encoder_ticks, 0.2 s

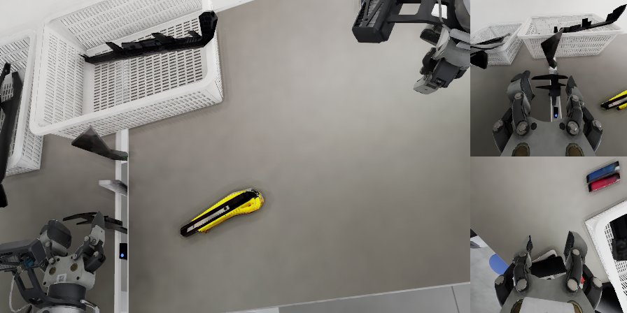R joints -16 -44 14 -75 -24 -43 56, 505 -214 131, 12 39 -91, 95 -31 0, 66. L joints 122 -44 -60 -111 36 45 45, 273 333 104, 96 23 -18, 22 -97 -4, 65. Camera 161 -207 727, 32 38 -87, 12 -93 -36
1869,1549,2208,1200,1775,1560,2685,66,3439,1544,1367,784,2460,2557,2555,65

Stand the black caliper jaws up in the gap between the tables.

1869,1549,2208,1200,1775,1560,2685,66,3434,1540,1370,790,2460,2554,2552,25
